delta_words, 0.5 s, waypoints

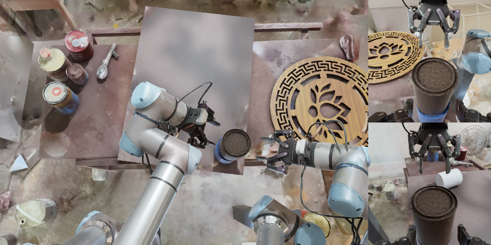R 295 858 125, -72 66 21, 28 0 96, 63. L 137 860 173, 71 67 -21, -28 0 -96, 65. Camera 1171, 4 97 24, 100 -4 0

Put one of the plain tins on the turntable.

R left 6 down 32 tipaway 0 close 13 L right 12 down 32 near 6 tipaway 0 close 16
